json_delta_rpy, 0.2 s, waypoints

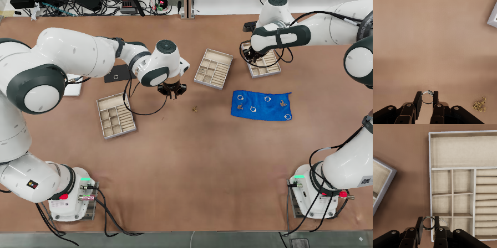R 597 -323 73, -1 0 -100, 17 -98 0, 21. L 403 83 61, -2 -1 -100, 0 -100 1, 21. Camera -113 14 1035, 35 1 -93, -1 -100 -1

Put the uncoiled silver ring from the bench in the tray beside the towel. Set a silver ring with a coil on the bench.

{"right": {"position": {"x": 16.7, "y": -21.8, "z": -22.1}, "rotation": {"roll": -0.2, "pitch": 0.0, "yaw": 0.6}, "grip": 0.00}, "left": {"position": {"x": -0.3, "y": -26.9, "z": -31.8}, "rotation": {"roll": 0.7, "pitch": -1.0, "yaw": 0.6}, "grip": 0.00}}
